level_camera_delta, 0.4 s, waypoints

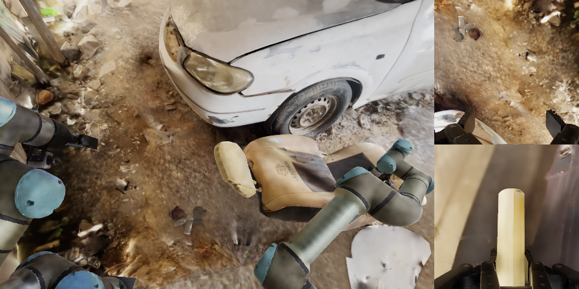R 889 1158 649, 1 99 -10, -42 10 90, 34. L -420 566 455, 2 88 47, -100 -2 8, 88. Camera 1171, 0 78 63, 100 0 0

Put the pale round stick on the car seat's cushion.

R500501500500500500466
